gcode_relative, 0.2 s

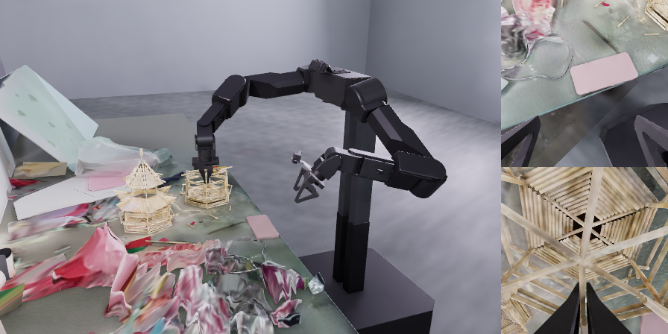R 553 -12 96, 0 0 -100, -97 24 0, 6. L 336 343 156, 61 -26 -74, -39 -92 0, 99. Camera 997 1682 791, -33 -88 -34, -94 35 0

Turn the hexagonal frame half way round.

T1 G91 G1 X0.4 Y0.9 Z2.2 A-0.1 B-0.1 C0.1 S29.8
T2 G91 G1 X0.0 Y0.0 Z0.0 A0.0 B0.0 C0.0 S100.0
